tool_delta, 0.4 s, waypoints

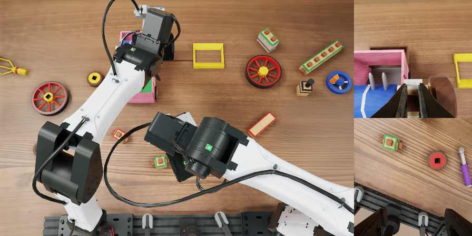R 28 679 128, -7 99 12, 90 1 43, 55. L -63 712 465, 0 71 71, 100 0 0, 13. Camera 905, -1 95 32, 100 1 0

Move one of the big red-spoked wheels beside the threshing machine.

R500500500499500500501 L495500506500498498487
